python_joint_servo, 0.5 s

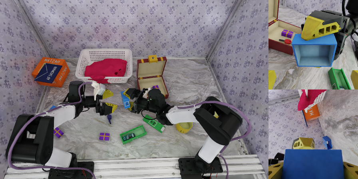R joints 42 100 40 45 -18 98, 309 48 150, 47 85 -24, -32 -9 -94, 61. L joints -9 85 36 13 69 15, 289 112 166, 17 -96 -22, -91 -24 33, 93. Camera -122 35 848, 57 -4 -82, -4 -100 2
right.servo_j([0.741, 1.744, 0.700, 0.791, -0.320, 1.718])
right.gripper.move(0.061)
left.servo_j([-0.150, 1.488, 0.623, 0.223, 1.209, 0.263])
left.gripper.move(0.093)

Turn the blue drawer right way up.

right.servo_j([0.741, 1.744, 0.695, 0.794, -0.320, 1.720])
right.gripper.move(0.050)
left.servo_j([-0.216, 1.519, 0.620, 0.344, 1.138, 0.164])
